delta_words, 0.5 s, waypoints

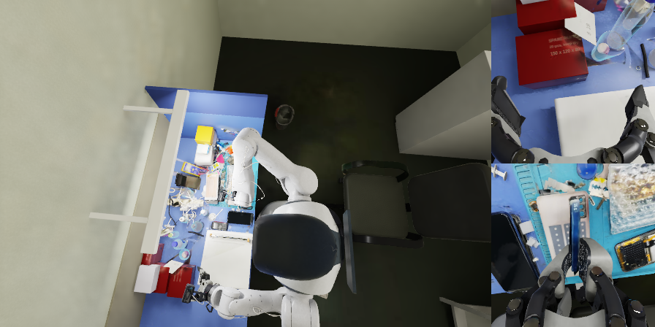R -64 1265 170, -20 98 9, 23 -5 97, 9. L -269 1139 -265, -78 59 18, 24 2 97, 121. Camera 1329, -1 95 30, 100 1 0

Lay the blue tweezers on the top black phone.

R right 35 up 3 near 78 tipnear 1 ccw 26 tipright 3 close 9
